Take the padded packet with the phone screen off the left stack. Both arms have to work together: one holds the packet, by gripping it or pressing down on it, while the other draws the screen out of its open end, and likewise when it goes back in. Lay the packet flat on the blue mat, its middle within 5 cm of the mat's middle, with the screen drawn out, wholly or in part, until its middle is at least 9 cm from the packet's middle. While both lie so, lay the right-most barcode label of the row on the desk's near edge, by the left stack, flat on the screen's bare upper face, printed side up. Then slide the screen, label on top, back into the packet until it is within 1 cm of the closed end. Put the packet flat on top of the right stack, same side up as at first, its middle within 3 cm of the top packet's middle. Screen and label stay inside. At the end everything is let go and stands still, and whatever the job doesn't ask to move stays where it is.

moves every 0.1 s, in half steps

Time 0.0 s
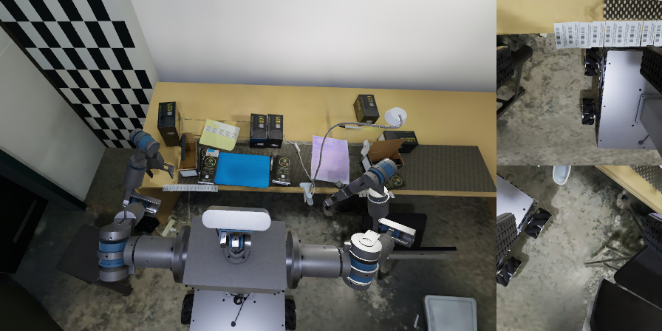C562 R605788357498598520585491552092e641762316 L398798387500600500600500499093e380766342

R488502508499498503500e492502507
R451506536500490508500e470510524 L501496504
R406512563498478515500e443516545 L501494504
R368518581497470518500e417516562 L501496502
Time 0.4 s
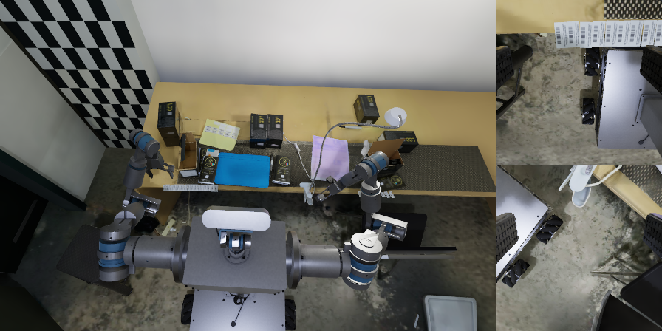C562 R592790365489598516579499561092e633764322 L398798386500600500600500499093e380766342

R341524589497466516500e396512570
R324528588495460512500e378504574
R318532580497458505500e370496568
R319534565501458497500e369488558
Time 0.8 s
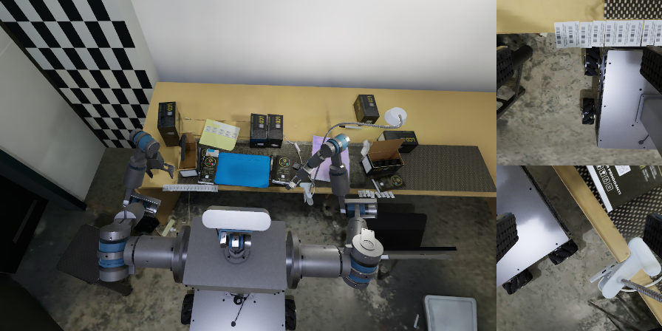C562 R555798383479598507556506582092e609765336 L398798386500600500600500499093e380766342

R337536549502460493500e377484543
R364532534504464492500e394482529
R400524523506472492500e419484517
R441512512506484494500e450488509
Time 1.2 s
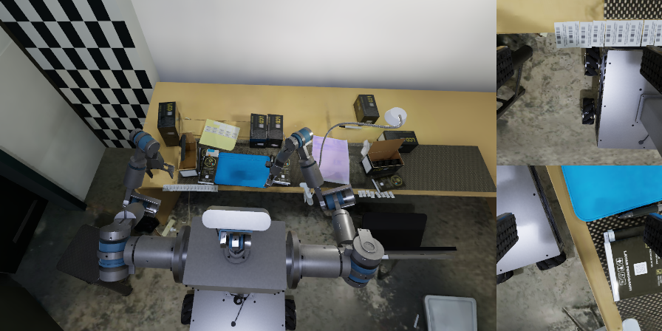C562 R531805389484599504536502593092e589762342 L398798386500600500600500499093e380766342

R476500505503494497500e480496504
R493496504
R495496504
R495498504
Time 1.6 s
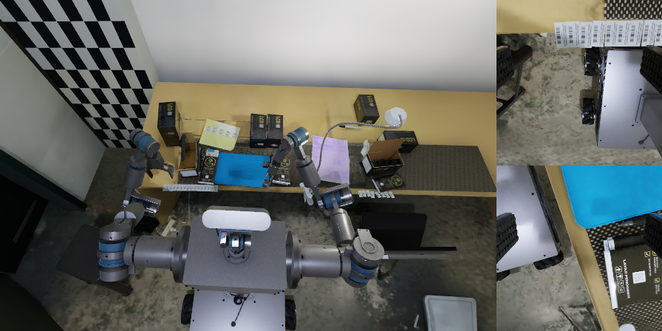C562 R529805390485599504534501594092e587761343 L398798386500600500600500499093e380766342

R497498503
R496496501
R496498501
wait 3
L510498505e501498504
L541494517506502500500e508492512
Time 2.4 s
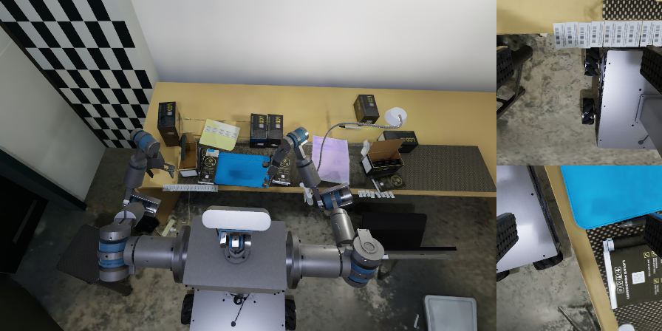C562 R529805390485599504534501594092e587761343 L400797387500600501600500499093e381765343

L581488523511506503500e517486522
L613484521513508502500e526478530
L634484513515510500500e532474534
L641486496514510498500e534472534
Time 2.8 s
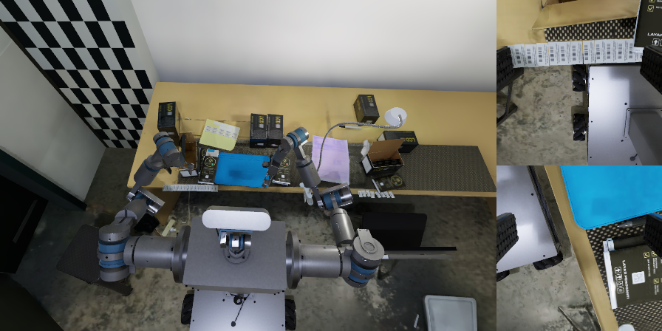C562 R529805390485599504534501594092e587761343 L422795391499600509600502496093e385762349

L634490479512512498500e533472532
L614498469508510498500e531474526
L587502469506508498500e525480519
L550502478504506499500e516488512
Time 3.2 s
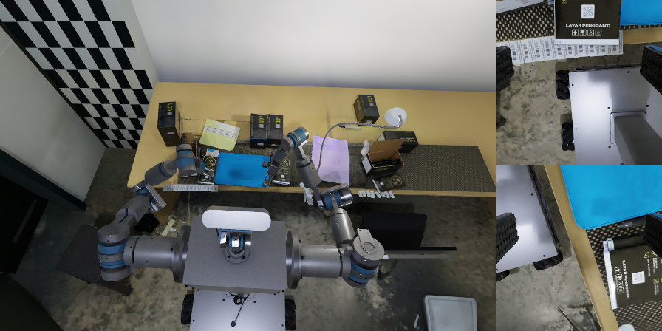C562 R529805390485599504534501594092e587761343 L446794385501599516599501489093e391757354

L518500492e506494505
L504500499
hold
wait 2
L501508504e501508496
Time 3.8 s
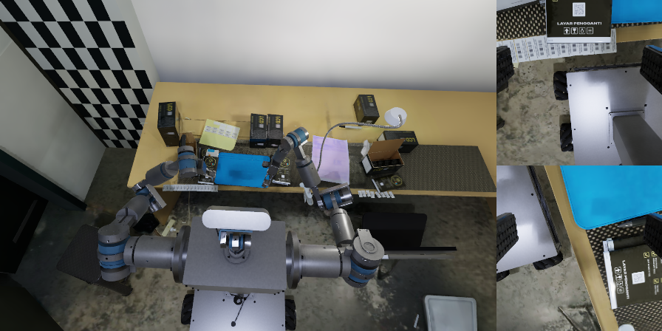C562 R529805390485599505534501594092e587761343 L449794385502598517599500488093e392757354

L504530511504500499500e498528482
L504554520510498499500e495550464
L503564522512498498500e494558454
L500556519512500498500e494554454
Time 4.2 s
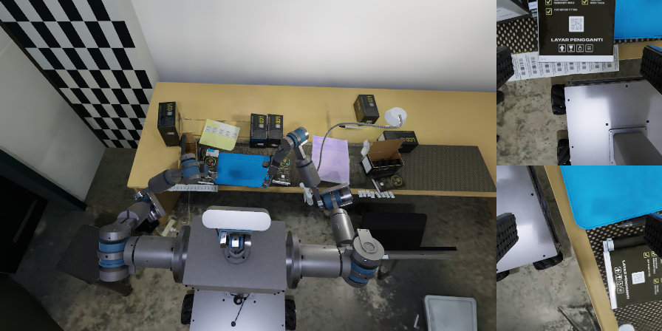C562 R529805390485599505534501594092e587761343 L450804389503597525599500489093e392765348

L497536511508500500500e496536468
L499516503e498512488
hold
hold
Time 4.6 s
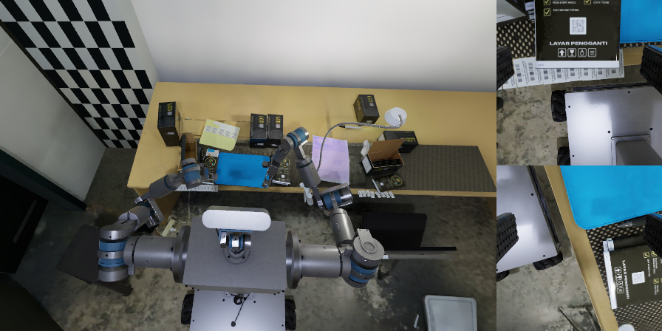C562 R529805390485599505534501594092e587761343 L450808390503596527599500488093e391769344

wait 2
L501510504
L503520510
L503524510
L501522510500498500500e514518483
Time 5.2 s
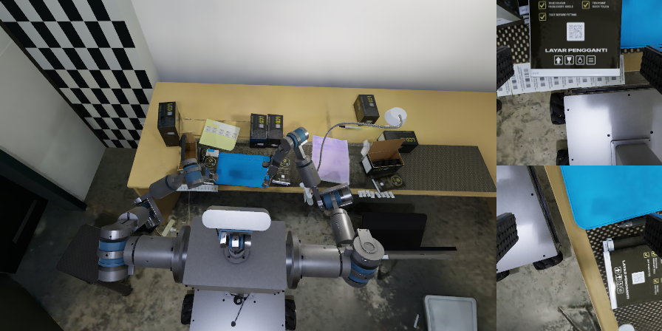C562 R529805390485599505534501594092e587761343 L450811392503596527599500489093e390770343

L500514506e520520483
L503514503
L502518506
L501512504
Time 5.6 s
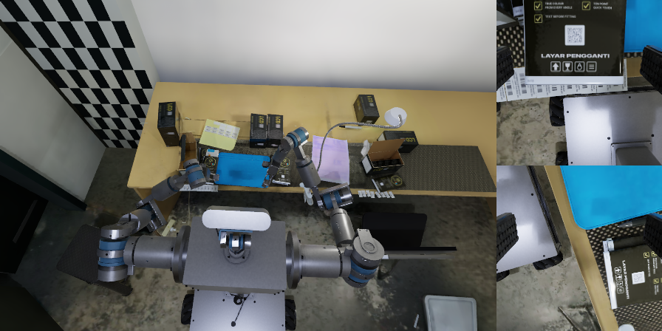C562 R529805390485599505534501594092e587761343 L451815393503596527599500489093e392773340

L501510504
L502514506e512514486
L501512504e516516484
L503512501
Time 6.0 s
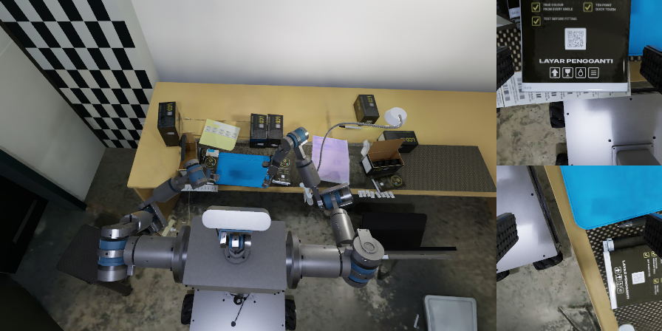C562 R529805390485599505534501594092e587761343 L451817394503596527599500489093e393775338

L501512504
L499510504
L501508502
Le510508493
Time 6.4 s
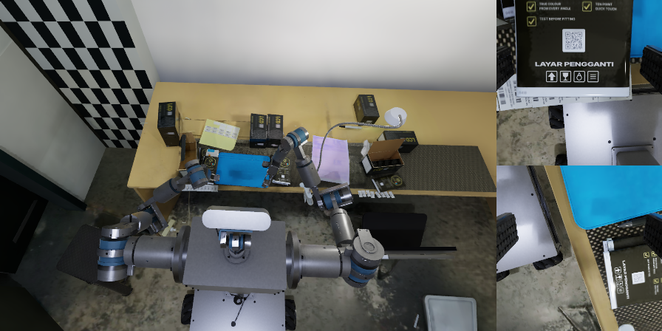C562 R529805390485599505534501594092e587761343 L451819395503596527599500489093e393775338

Le511506495
L500500500500500500485
L500500500500500500485
L500500500500500500491
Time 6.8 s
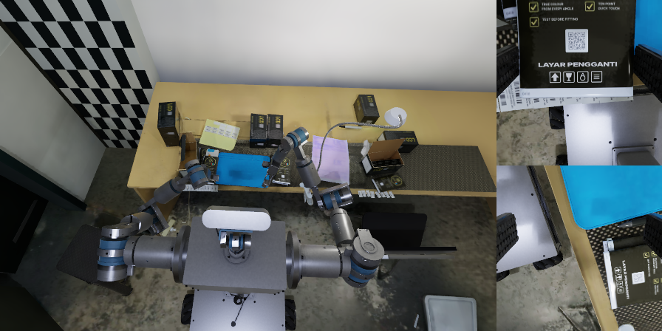C562 R529805390485599505534501594092e587761343 L451819395503596527599500489084e394776337

L500500500500500500495
L500500500500500500495
L500500500500500500495
L500490500500500500505
L500478500
L499476498
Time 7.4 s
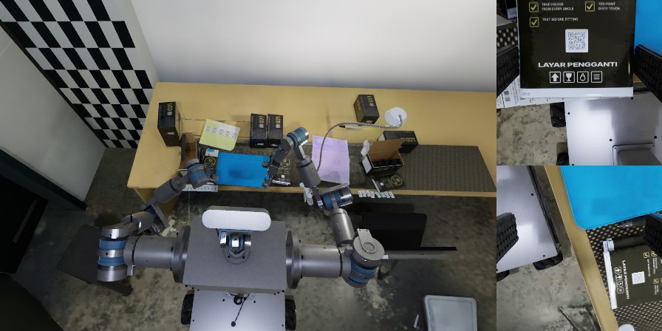C562 R529805390485599505534501594092e587761343 L450817394503596527599500489084e395775338

L500476500
L503486501
L501496502e510502499
Le509504495
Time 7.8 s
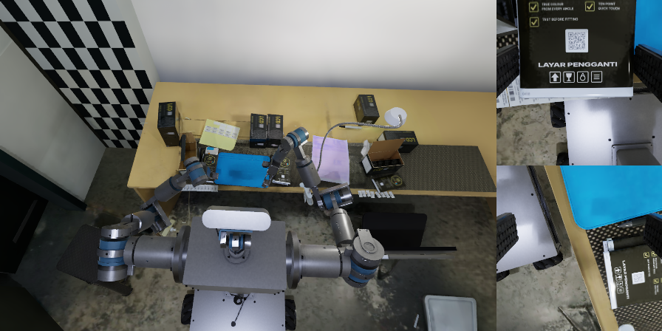C562 R529805390485599505534501594092e587761343 L451814395503596527599500489084e396775339

hold
hold
hold
R496504508500498500500 L508502506500514500500
R493506517500494500500 L516502512500530500500
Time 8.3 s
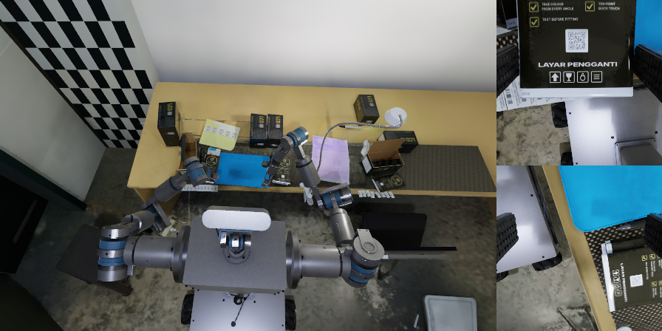C562 R528805391484599505533501594092e587761343 L452815395504596526599500484084e396775339

R493508519500492500500 L516502512500534500500
R493508519500494500500e480500498 L517502514500534500500
R491508519500494500500e476500497 L517502514500534500500
R489506520501494502500 L515502514500534500500
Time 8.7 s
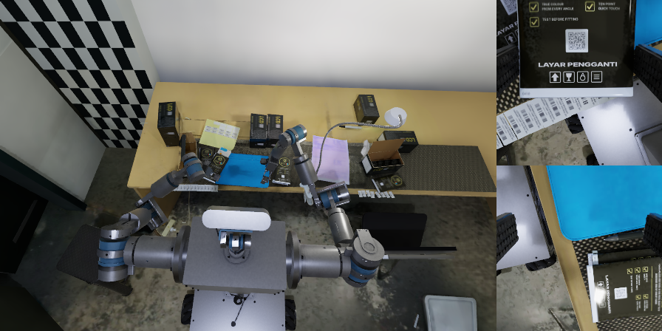C562 R526807396484599504528501596092e583759343 L456815398512596524589500455084e391771342

R491508519500494500500 L515502514500532500500
R493510519500494500500 L517502514500532500500
R491508519500492500500 L517502514500534500500
R491508519500492500500e475494500 L517502514500534500500
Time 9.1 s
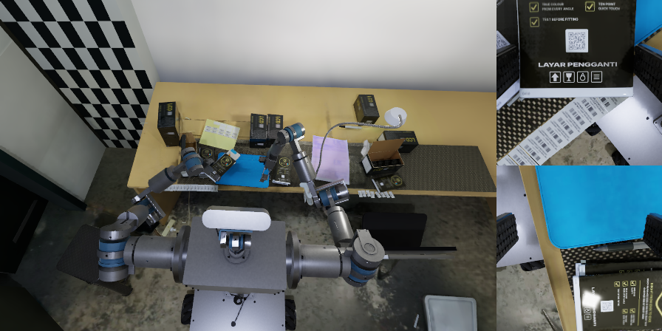C562 R525809400484599503522501598092e581757345 L460816401518596520574500433084e388767345

R491508519500494500500e472496498 L517502514499534498500
R491508518500496500500 L517502514499532498500
R491508519500494500500 L517502514500532500500
R492508521500492500500 L517502514500534500500
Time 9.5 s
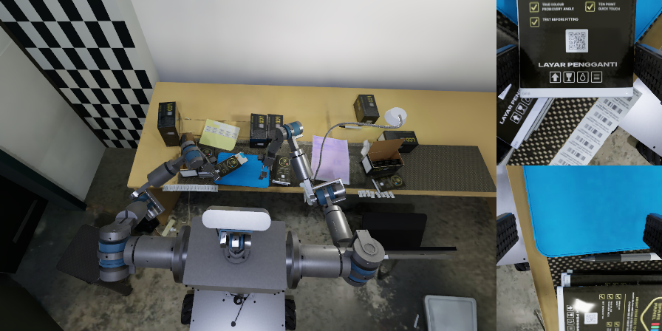C562 R523811404483599502517501598092e577756345 L463817403523596514553500415084e387763349

R491508519500492500500 L517502514500534500500
R493508519500494500500e477490501 L516502516500532500500
R493508519500494500500e475490501 L517500516500532500500
R491510518500494500500 L519500513500534500500
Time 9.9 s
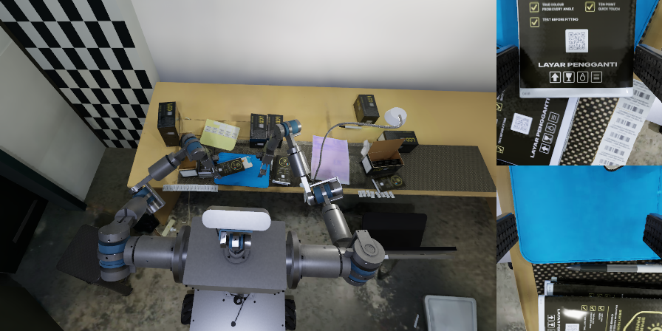C562 R521813408483599501512501599092e574753346 L466818407525596507529500404084e388757353

R492514515500494500500 L516502512499534498500
R492514513500494500500 L516502512499532498500
R492518509 L516504512500532500500
R495520506 L516504512500534500500
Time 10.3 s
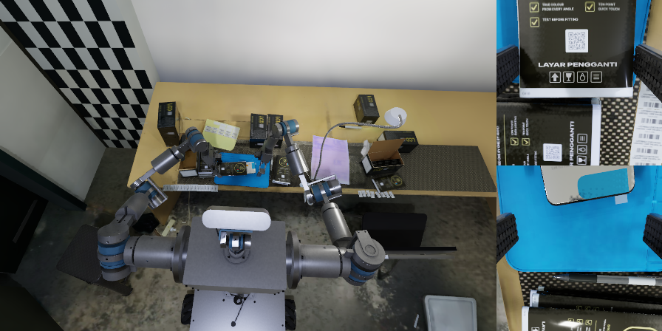C562 R520817411483599501509501600092e572751347 L469819409527596500503499400084e392752357

R496520501 L517508514500524500500
R496516501 L519510515500514500500
R498514501e487508492 L519512513500512500500
R498508501e487506492 L511506507
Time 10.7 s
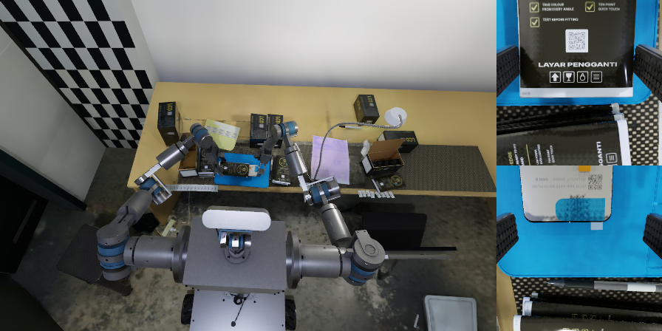C562 R520819412483599501509500600092e571752346 L472821412527596497491499400084e397749359

R497506499 L508508504
R497506499 L510512505
R499508498 L511514507
R500506500 L509512508
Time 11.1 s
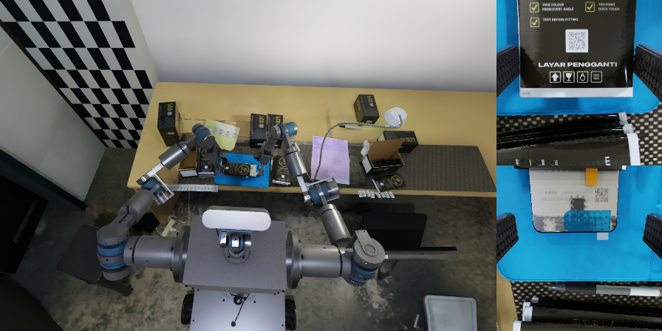C562 R519821411483599501509501600092e570752346 L474823413527596497491499400084e399749360

R500506500 L508510506
R498506501 L508510504
R498504501 L506510505
R500504500 L506508505
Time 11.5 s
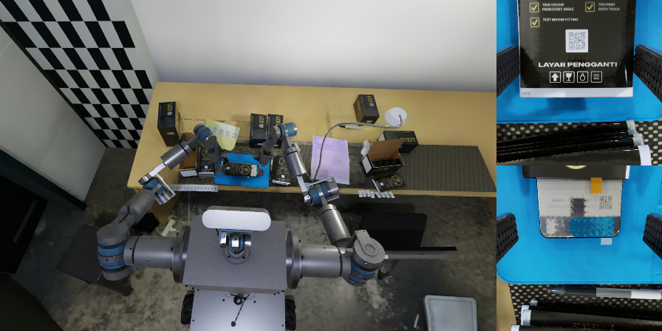C562 R519821411483599501509501600092e570752345 L475825414527596497491499400084e400749360

L505506503
R500504500e489504493 L503506501
R499508498e489506493 L502506499
R497508499 L500506500
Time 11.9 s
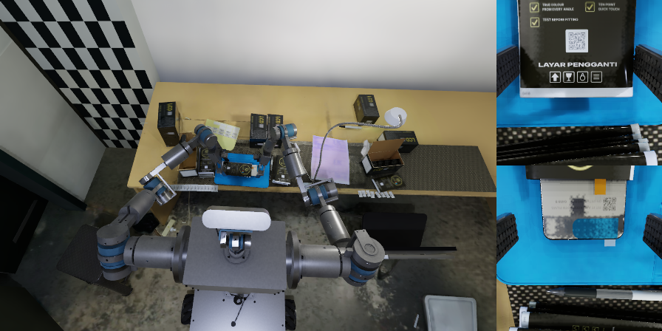C562 R519823411483599501509501600092e569753344 L476826415527596497491499400084e401749360

R500506500 L500506500
R500506500 L502506499
R500506500 L502504499
R500504500 L500504500
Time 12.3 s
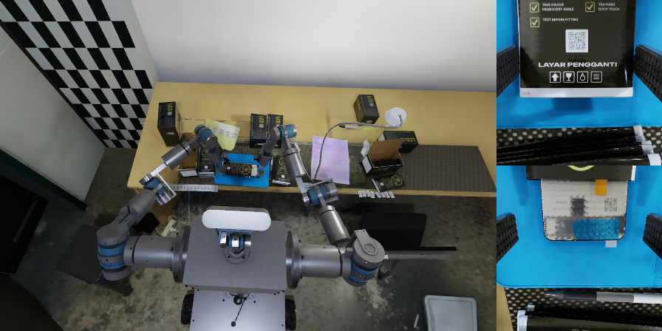C562 R519824412483599501509500600092e569754344 L476827415527596497491500400084e401749360

R500504500 L500504500
R500506500 L500504500
R500504500 L500504500
R500504500 L502504499
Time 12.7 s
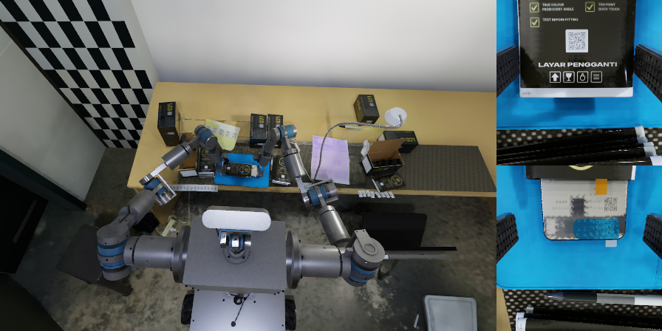C562 R519825412483599501509500600092e569754344 L476828415527596497491500400084e401749359

R500506500 L502506499
R499506498 L500506500
R499504498 L500504500
R500504500 L500504500
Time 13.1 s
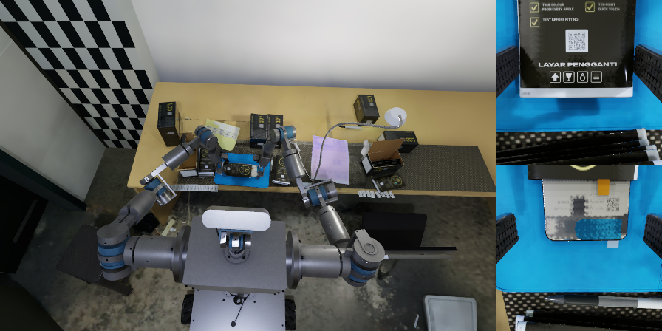C562 R519826411483599501509501600092e569754344 L476829415527596497491500400084e402749359

R500506500 L500504500
hold
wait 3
L502502499
L500504500
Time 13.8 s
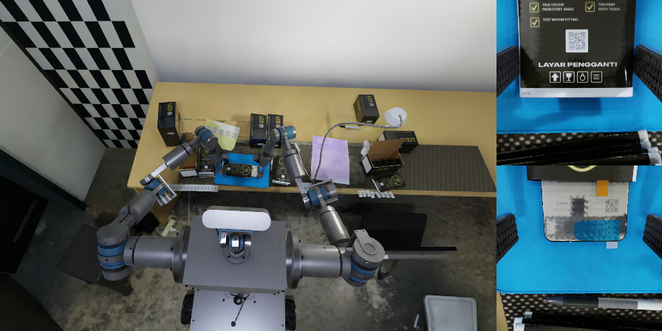C562 R519826411483599501509500600092e569754344 L476829415527596497491500400084e402750359

L500506500
L500500500
L500500500
L499500498
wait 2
R495498504
R488498510
